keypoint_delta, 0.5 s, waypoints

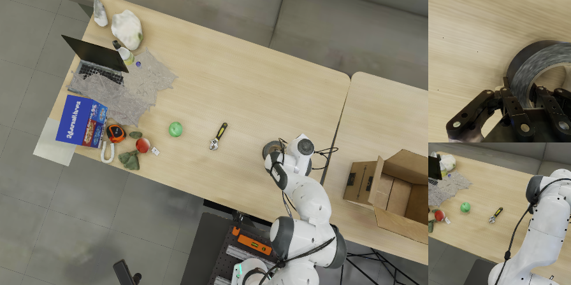R 369 1378 86, 1 100 -2, -100 1 5, 30. Camera 1403, 0 99 10, 100 0 0

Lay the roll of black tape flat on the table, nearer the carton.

R503502503467501506526499502
